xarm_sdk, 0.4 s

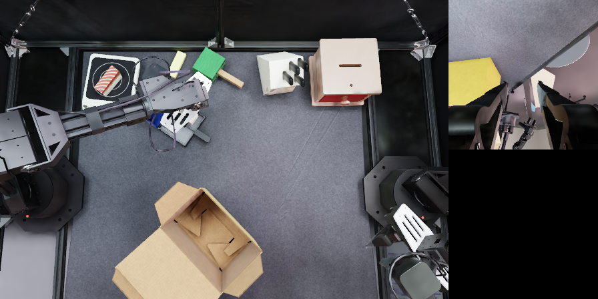R -117 -305 233, -28 40 -87, -82 -58 0, 34. L 215 105 67, 12 22 -97, -83 55 2, 30. Camera -3 -1 857, 14 0 -99, 0 -100 0
right.set_servo_cartesian([-117.0, -304.9, 232.8, 179.8, 29.1, -54.8])
right.set_gripper_position(528)
left.set_servo_cartesian([215.2, 105.1, 67.3, 178.9, 14.3, -123.9])
left.set_gripper_position(472)

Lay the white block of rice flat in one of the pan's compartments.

right.set_servo_cartesian([-120.1, -304.1, 229.9, 179.9, 28.0, -54.2])
right.set_gripper_position(530)
left.set_servo_cartesian([220.7, 104.2, 54.9, 179.7, 14.1, -122.5])
left.set_gripper_position(0)
